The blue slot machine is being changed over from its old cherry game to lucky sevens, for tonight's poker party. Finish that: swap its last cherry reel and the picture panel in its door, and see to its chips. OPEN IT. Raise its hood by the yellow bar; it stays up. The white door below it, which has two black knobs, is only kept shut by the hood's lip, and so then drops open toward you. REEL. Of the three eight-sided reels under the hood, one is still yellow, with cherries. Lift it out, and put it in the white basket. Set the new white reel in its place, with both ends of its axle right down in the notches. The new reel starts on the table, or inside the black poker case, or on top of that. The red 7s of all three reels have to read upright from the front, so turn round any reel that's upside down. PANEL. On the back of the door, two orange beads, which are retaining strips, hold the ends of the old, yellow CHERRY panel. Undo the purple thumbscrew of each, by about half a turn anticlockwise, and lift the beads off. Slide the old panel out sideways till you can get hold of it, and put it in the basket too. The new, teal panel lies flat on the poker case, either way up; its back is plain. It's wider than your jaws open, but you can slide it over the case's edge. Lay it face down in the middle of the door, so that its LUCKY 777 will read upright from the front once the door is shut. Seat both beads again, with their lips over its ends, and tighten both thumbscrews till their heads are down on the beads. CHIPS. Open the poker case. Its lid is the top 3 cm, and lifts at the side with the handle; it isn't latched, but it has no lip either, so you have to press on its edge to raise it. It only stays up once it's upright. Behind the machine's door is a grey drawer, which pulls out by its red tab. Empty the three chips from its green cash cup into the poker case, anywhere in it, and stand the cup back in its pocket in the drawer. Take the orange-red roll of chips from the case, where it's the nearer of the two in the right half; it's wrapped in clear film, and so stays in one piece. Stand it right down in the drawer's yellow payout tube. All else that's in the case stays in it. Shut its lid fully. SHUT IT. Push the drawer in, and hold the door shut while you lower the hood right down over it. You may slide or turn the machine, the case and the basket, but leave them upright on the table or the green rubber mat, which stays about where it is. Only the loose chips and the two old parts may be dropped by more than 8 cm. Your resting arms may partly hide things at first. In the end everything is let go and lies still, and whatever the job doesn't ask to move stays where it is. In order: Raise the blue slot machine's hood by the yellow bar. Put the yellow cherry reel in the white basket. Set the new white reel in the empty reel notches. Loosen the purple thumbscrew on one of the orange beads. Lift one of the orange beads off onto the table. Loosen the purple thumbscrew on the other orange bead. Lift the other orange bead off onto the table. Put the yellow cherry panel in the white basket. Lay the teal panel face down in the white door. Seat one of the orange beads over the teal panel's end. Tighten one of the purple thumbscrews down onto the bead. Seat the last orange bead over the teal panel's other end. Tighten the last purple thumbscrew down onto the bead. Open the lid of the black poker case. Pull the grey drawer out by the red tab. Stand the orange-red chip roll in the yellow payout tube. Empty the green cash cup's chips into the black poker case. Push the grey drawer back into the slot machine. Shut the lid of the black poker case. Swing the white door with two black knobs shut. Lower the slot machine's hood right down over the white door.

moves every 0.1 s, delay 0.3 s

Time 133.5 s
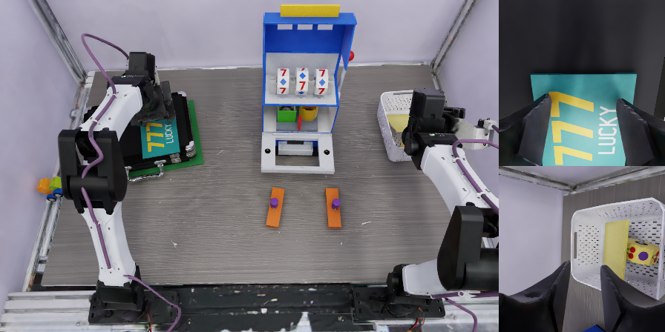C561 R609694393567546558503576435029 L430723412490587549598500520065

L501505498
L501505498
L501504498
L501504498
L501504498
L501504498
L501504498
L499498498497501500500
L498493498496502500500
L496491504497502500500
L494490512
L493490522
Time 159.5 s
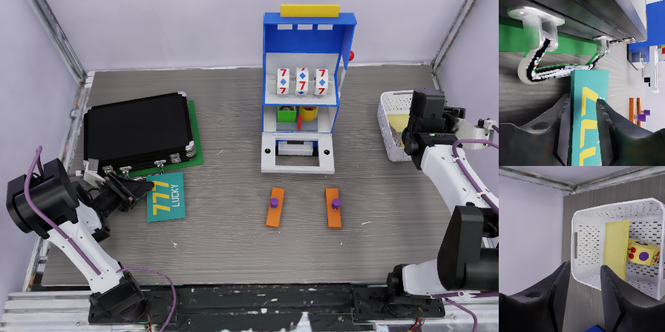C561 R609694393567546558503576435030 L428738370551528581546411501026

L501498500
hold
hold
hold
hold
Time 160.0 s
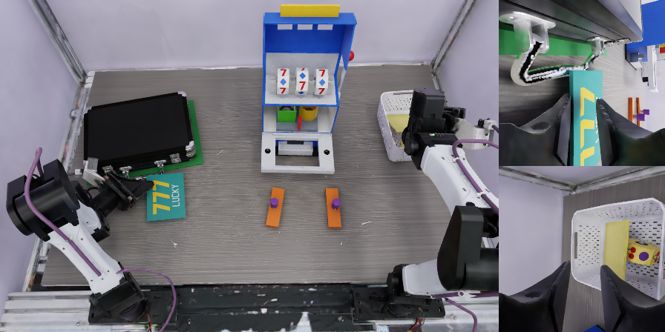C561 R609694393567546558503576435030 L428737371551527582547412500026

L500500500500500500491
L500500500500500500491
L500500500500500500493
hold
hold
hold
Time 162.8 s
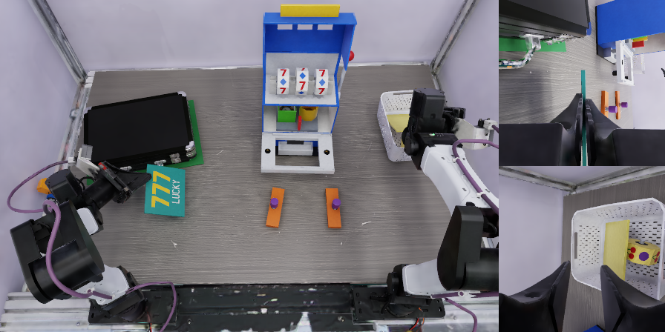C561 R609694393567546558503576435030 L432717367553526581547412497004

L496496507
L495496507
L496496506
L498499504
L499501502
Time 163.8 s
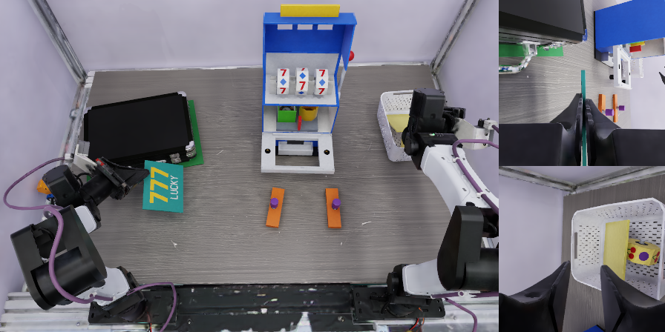C561 R609694393567546558503576435030 L431715369552526581547411499004

hold
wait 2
L504491495498500500497
L507483490495499499497
L512474489499501505497
L514470490505502510497
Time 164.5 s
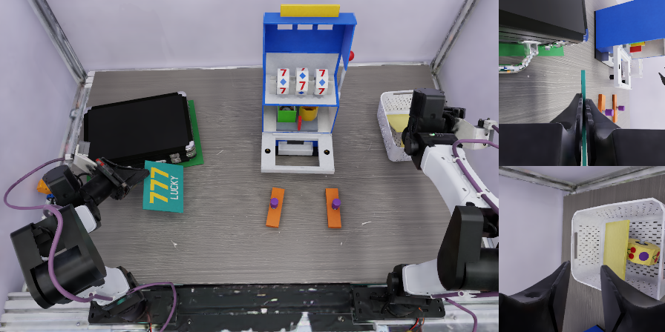C561 R609694393567546558503576435030 L431715369552527581546411500004

L520479491509506518497
L523489492511507524497
L526495493513509529497
L525494494516509531497
L523493496518509532497
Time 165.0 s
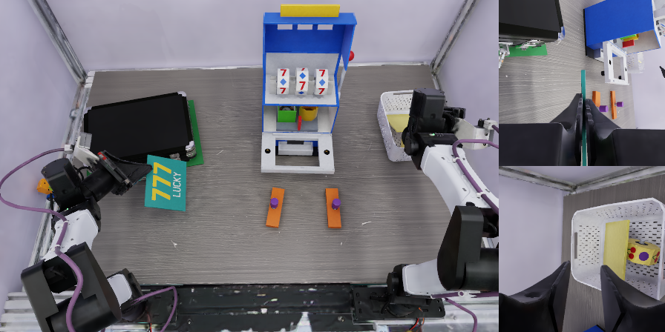C561 R609694393567546558503576435030 L436705366553527581555417493004

L522492497519508532497
L522491498520508533497
L522489499521508532497
L521487500523507532497
L520486501524506531497
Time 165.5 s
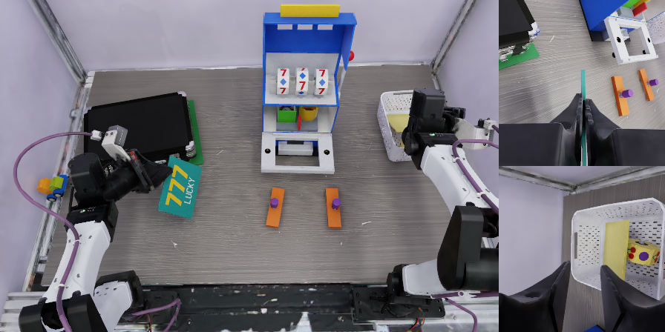C561 R609694393567546558503576435030 L450701363556530577575443467004

R483502498500489506500 L521485501525506531497
R466503496501478512500 L521483502526506530497
R449501487503468517500 L521481503528506529497
R439497479504461520500 L521479504529505527497
R435494474505459520500 L522478504531505526497
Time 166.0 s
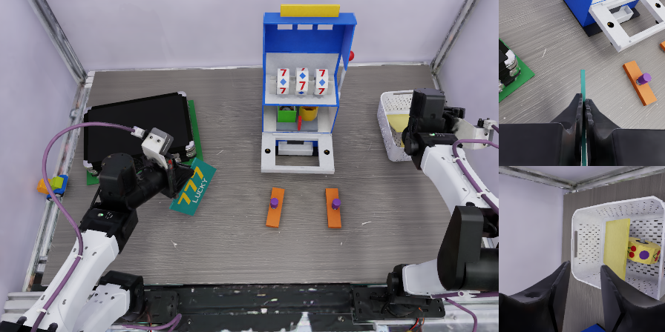C561 R608694393564547560504576436030 L464697360560531574580482443004

R433495473505457520500 L525475505533505524497
R433498471504456519500 L528473507535506523497
R432499470504456519500 L530472507536506521497
R433496469505456518500 L531471507537505519497
R433494467506455518500 L532470505538505517497
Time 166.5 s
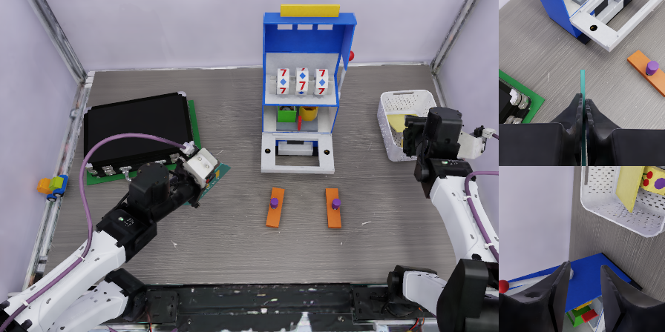C561 R591691385525551582509583445030 L478695356563531571567524430004

R435492466508456517500 L533469504538505516497
R437491465509456516500 L534470503538505515497
R437488465511456516500 L535473502538505515497
R438484466513456516500 L536473500538505514497
R441483466514456515500 L538471498539505512497
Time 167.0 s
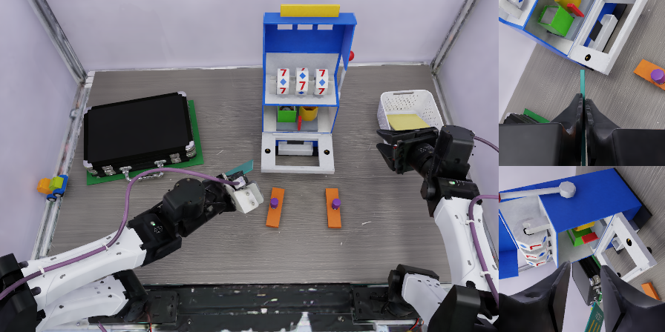C561 R571691375476547585512588454030 L494693354569524568542563435004

R441484465514456515500 L539470497538505511497
R443486465513457514500 L536471498535505508497
R444487464513458514500 L533472498531505506497
R452489467511463512500 L524475500524503503497
R459491470509468511500 L518479500517502501497
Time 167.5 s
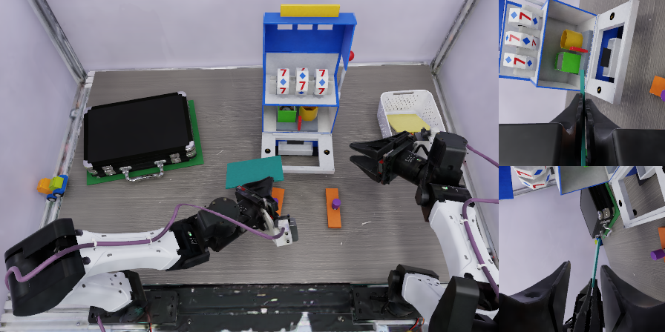C561 R553689366435532569512594468030 L511694350574519564513590459004

R469493475506476509500 L509479502512500498497
R476497479504481507500 L503480503508498496497
R485497484502487505500 L500481503506498495497
R490497487502490504500 L499483503505498495497
R493497488501493503500 L499484503505498495497
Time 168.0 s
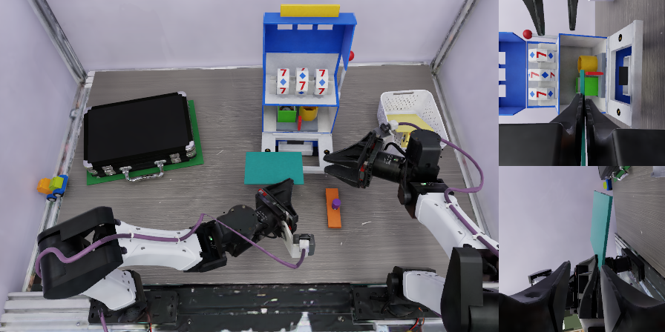C561 R538688359412519544510597479030 L521694348578514561502597476004

R494497488501493503500 L499485503505498495497
R494499488500493502500 L499487503504498496497
R494499488500493502500 L499491502502498497497
R495500490500494502500 L499495501
R497500493499496501500 L500498500
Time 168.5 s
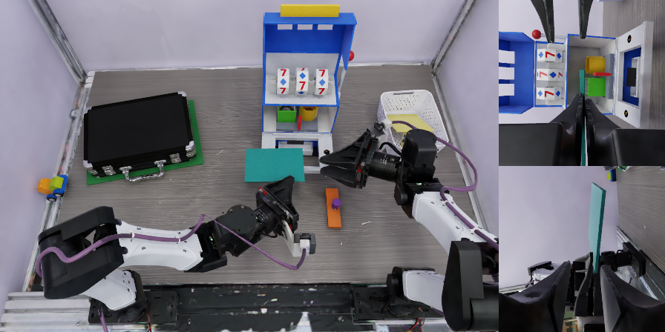C561 R536688358410516540509598481030 L521691349578510562504598479004

R499500497
hold
hold
hold
hold
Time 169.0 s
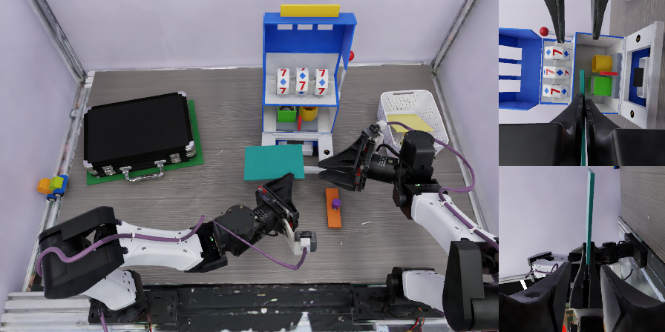C561 R534687355407514535508598482030 L520689349577507564507598481004

R494500507500503500500
R487500513501504500500
R482501515502504500500
R481502517503505500500
R483500517503506500500
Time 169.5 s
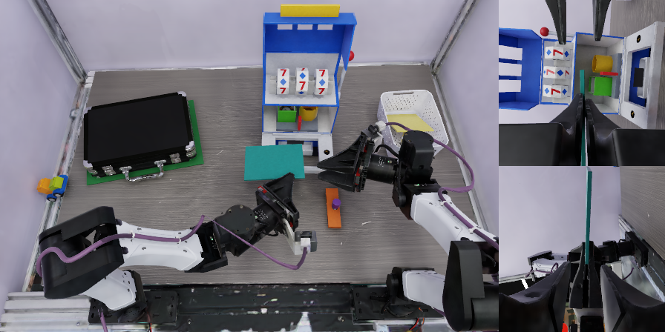C561 R533688355407514533508598481030 L521689349577507564507598481004

R483499517504506500500
R485498514503504500500
R486498513503503500500
R492495512504503500500
R497491512505504501500
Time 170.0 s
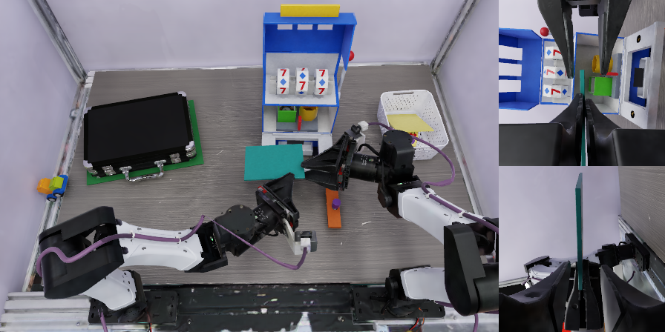C561 R525691357407516532509597479030 L521689349577507564507598481004

R500488512506504501500
R501488512506504501500
R501489511506504501500
R501489511506504501500
R500490510505503501500
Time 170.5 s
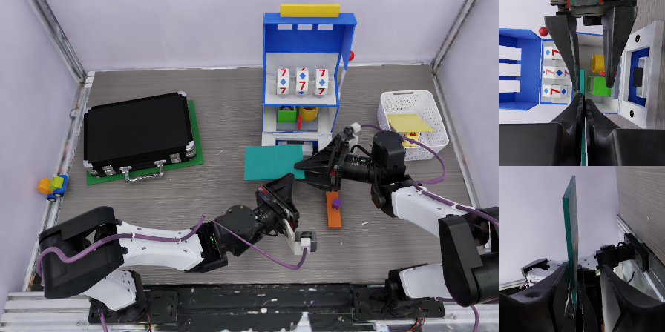C561 R522693357406517531510597477030 L521689349577507564506598481004

R500492507504502501500
R501496504
hold
hold
hold
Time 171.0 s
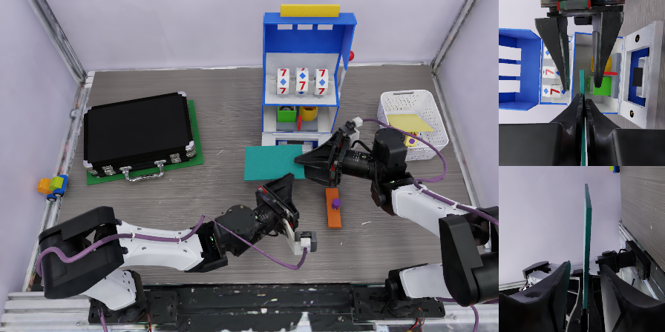C561 R522690360407514534508598482030 L521689349577507564506598481004

R500502499
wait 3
R501501500499501499470
R500501499499500499470
R500501499499500500482
L499502500
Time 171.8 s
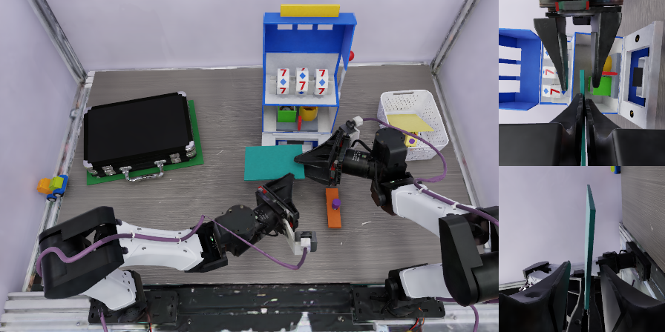C561 R522690360407514535508598482024 L521689349577507564506598481004

L499502500
L499502500
L499502500
L499502500
L499502500
hold
L499502500
L499502500
hold
L499502500
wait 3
L500502499
hold
L500502499500501501531
L500502500500501501531
L500501500500500501526
hold
hold
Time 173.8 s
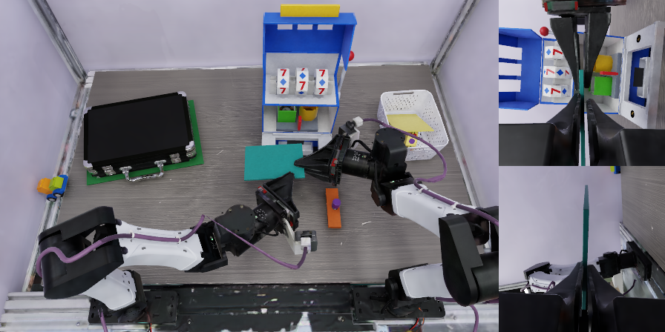C561 R522690360407514535508598481004 L521689349577507564506598481020

L499498501
L499498501
L490498495
L482499490500498500500
L475499484
L474500480
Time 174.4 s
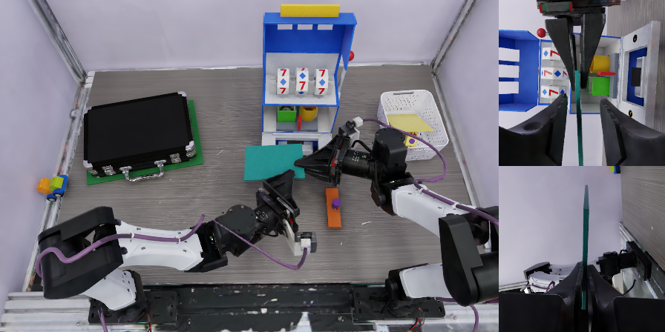C561 R522690360407514535508598481004 L521690349577508563505598481033

L479503483500499501500
L483506487
L490508493499499503500
L494510497499499503500
L497510499499499503500
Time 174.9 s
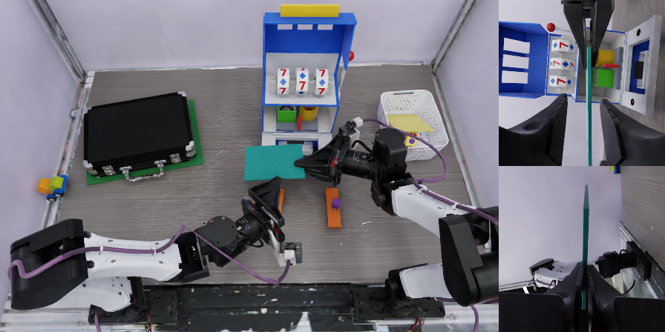C561 R522690360407514535508598481004 L514686343578505563508598482033

L498511500499499503500
L498510500499499503500
L498509500499499503500
L498509500499499503500
L499507500
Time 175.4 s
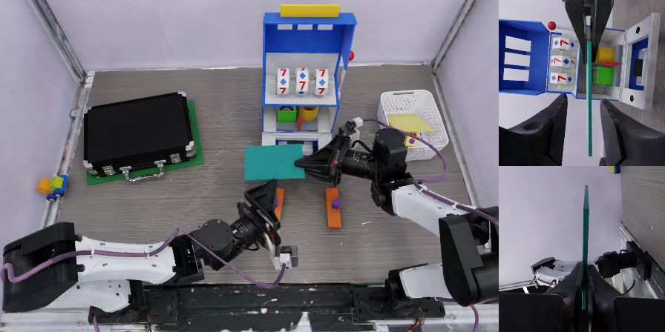C561 R522690360407514535508598481004 L511686341578505563508598482033

L500505500
L501503500
L501502500
L501502500
hold
